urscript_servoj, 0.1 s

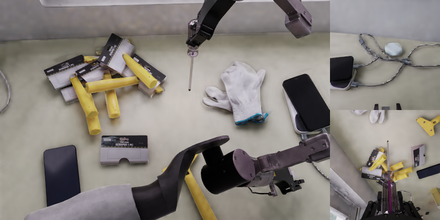R joints 120 22 -124 -70 -104 -47 -54, 510 -55 294, 7 34 -94, -95 32 4, 29. L joints -37 0 77 -83 -31 45 -8, 292 -275 47, 11 -74 -67, -99 -15 1, 36. Camera 115 30 837, 41 -3 -91, -7 -100 0
servoj([2.0987, 0.3872, -2.1697, -1.2240, -1.8099, -0.8164, -0.9427]) # right
rq_move(150) # right
servoj([-0.6502, -0.0074, 1.3388, -1.4571, -0.5434, 0.7856, -0.1417]) # left
rq_move(124) # left

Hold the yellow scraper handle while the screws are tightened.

rq_move(255) # right
rq_move(137) # left
